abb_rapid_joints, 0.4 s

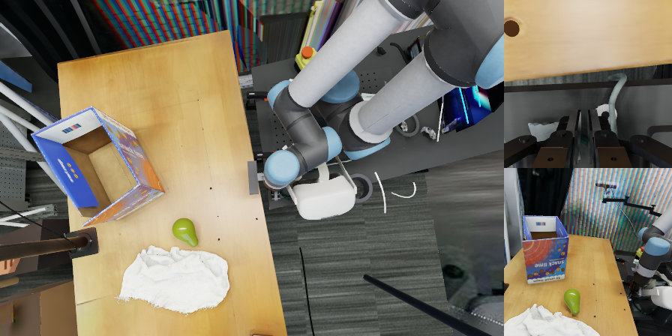R joints -155 -97 155 -148 -90 25, 179 231 -30, 1 0 -100, 0 -100 0, 7. Camera 254 340 899, -1 -17 -98, -100 8 0
MoveAbsJ [-155.1,-96.8,154.7,-148.4,-90.2,25.2], vmax, fine, tool0;
g_MoveTo 7.1;

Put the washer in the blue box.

MoveAbsJ [-155.1,-95.6,155.1,-149.7,-90.2,25.2], vmax, fine, tool0;
